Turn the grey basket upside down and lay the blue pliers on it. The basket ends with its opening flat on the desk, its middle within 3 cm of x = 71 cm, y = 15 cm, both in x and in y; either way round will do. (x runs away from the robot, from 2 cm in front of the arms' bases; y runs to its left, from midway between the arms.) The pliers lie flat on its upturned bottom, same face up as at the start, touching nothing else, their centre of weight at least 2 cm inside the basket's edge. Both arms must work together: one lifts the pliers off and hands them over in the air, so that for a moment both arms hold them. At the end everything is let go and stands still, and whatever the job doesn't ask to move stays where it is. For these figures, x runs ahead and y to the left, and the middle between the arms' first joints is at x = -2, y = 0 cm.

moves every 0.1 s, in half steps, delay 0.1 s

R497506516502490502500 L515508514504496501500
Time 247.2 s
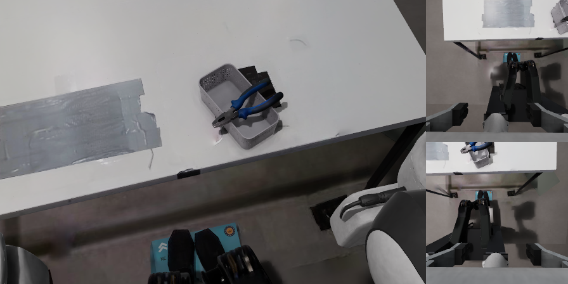C561 R555639297502600494598499520079e575562184 L432635274501600499598499520078e454563158

R493510531503482507500 L530518529509492504500
R487518550504472509500 L551530548513486507490
R484526564503466513500 L569544558517482508490
R484528562501468513500 L566546553513484505500
R482530566499466512500 L568550554515482505496
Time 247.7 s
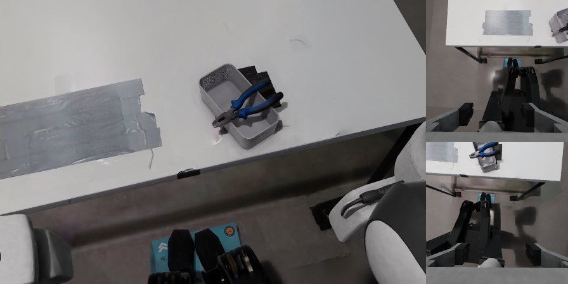C561 R554641302500600498595501532078e576561188 L437637281497600506597501525066e454562160

R479530567499464512500 L566550555515480505492
R479528569499464514500 L566548555517480506500
R478530571501464515500 L569550558517480506496
R478530573501462515500 L571552559518480504493
R480530573501464515500 L567550558518480504500
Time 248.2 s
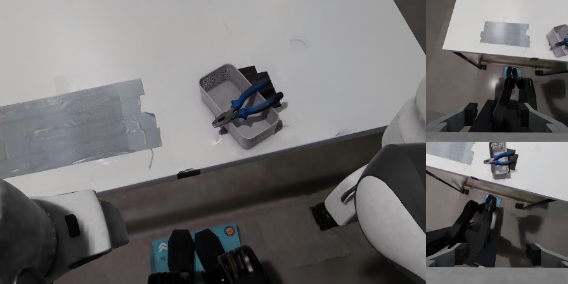C561 R552644312494600499586506551078e576557200 L449643291491598517594502535050e456559168

R478530573501464515500 L565552559517480506496
R479532575501462515500 L562550563517478508492
R480532573503464513500 L556548563516478510500
R479534577503462513500 L559546568516480510496
R479536579503460515500 L560544573517480508492
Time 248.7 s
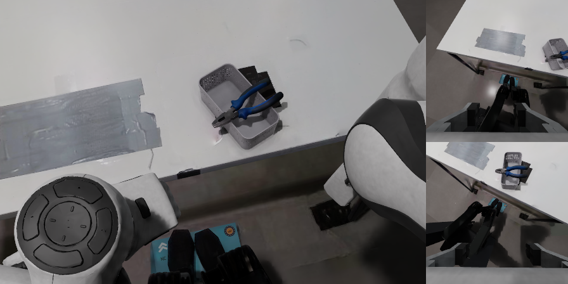C561 R549648323486599499572510569078e575555213 L462651301484595526589502546041e459557179

R480532573503464513500 L553540567515482505500
R480536582503460513500 L551538565516484503500
R478538589505454515500 L548536562514484503500
R476542599506450518500 L535528547510488500500
R475546605506448518500 L523518534506492499500
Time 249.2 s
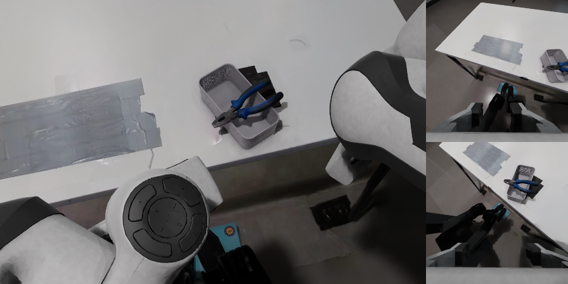C561 R545652336476597498548514586078e571556228 L472657311476591534583502555037e462556192

R476548609507446516500 L510512521503496497500
R474548609505446515500 L503506515
R472546607502444517500 L502506511
R475546605502444517500 L502506509
R477544605502444517500 L503506507
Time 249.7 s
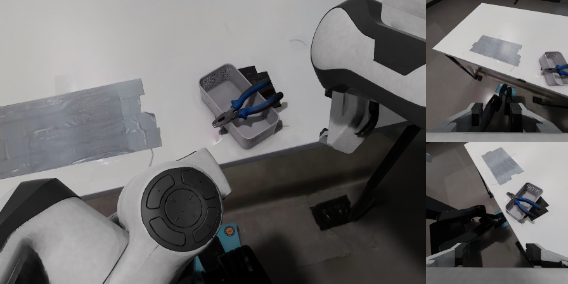C561 R541658351469595495520512597078e565560245 L473658313476591534583501556037e462556196

R479544606502444519500 L501504504
R477544605504444519496
R475546605504444519500
R475546605504444519500
R474544599502448519500
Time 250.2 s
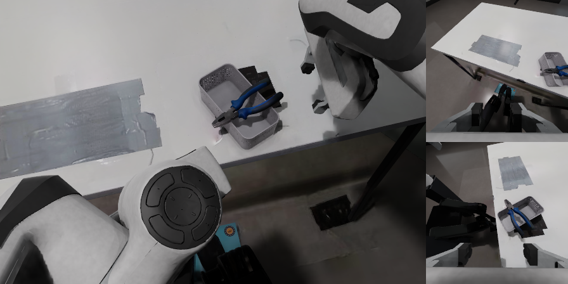C561 R538664367463592487486508599071e560569263 L474659314477591534582500557037e461556198

R480536580500460516500
R482532572500466516500
R484528562501470515500
R486524556501472515500
R485522550499476512500
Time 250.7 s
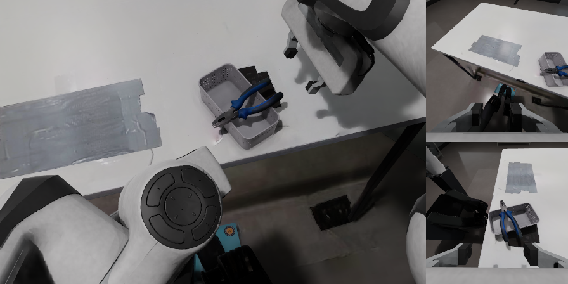C561 R535668379461590480463504593071e559580276 L474659314477591534582500557037e461556198

R489518539500482510500
R491516533498484508500
R492514527498484508500
R492514527498484508500
R494514527498486508500
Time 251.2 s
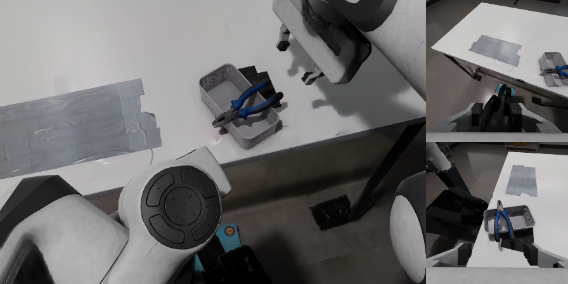C561 R533670384460589477454502589071e560587282 L474659314477591534582500557037e461556198

R494516527498486508500
R497516524499486506500
R498514518499490506500
R499512512499492504500
R498510508499494504500
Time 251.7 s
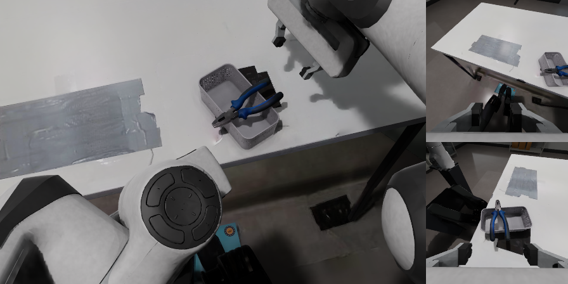C561 R533671388459588476449500586071e560591285 L474659314477591534582500557037e461556198

R499508506497494503500
R499508504497494503500
R501508504
R501508504
R502506502
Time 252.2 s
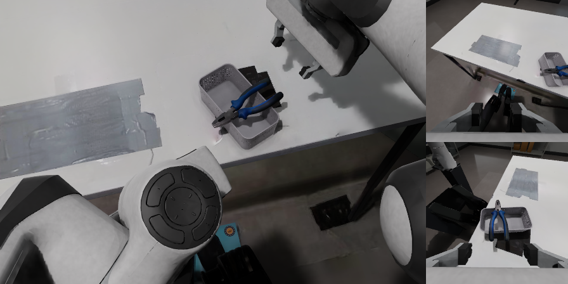C561 R532672388458587474447500585071e560593287 L474659314477591535582500557037e461556197

hold
hold
R498496498
R498496498
hold
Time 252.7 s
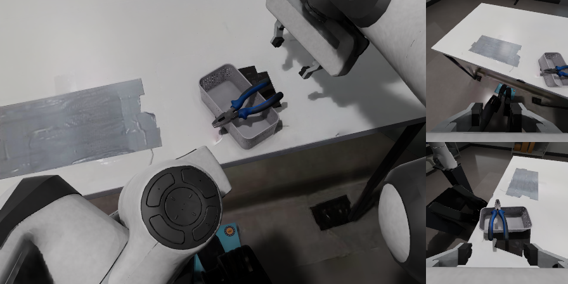C561 R532673389458587473447500585071e560594287 L473659314476591535582500557037e461556197

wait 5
R483520486
R464540476500498498500
R460544475
R453558473
R453562473
R465550480505500497500
R471550481
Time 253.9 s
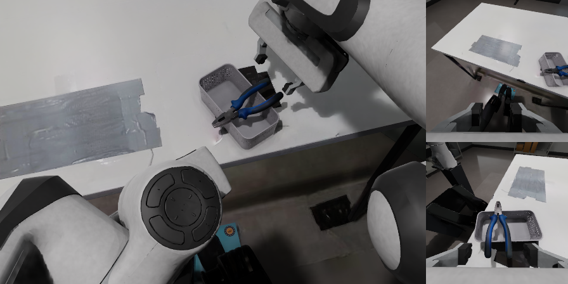C561 R524682384459586471445502583071e557594287 L473659314476591535582500557037e461556197

R479546485506502499500
R482544488506502499500
R488536491506502499500
R487532493
R488530497
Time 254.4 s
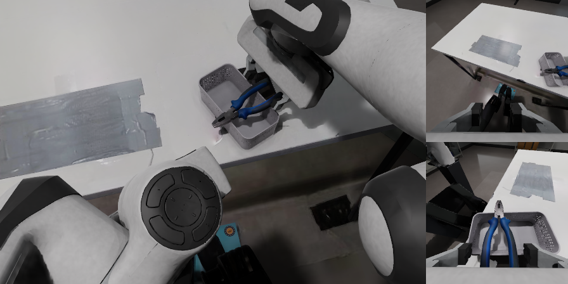C561 R520687381460587471445502583071e556594287 L473659314476591535582500557037e461556197

R490528498
R490530498
R490530500
R490530500
R489530502
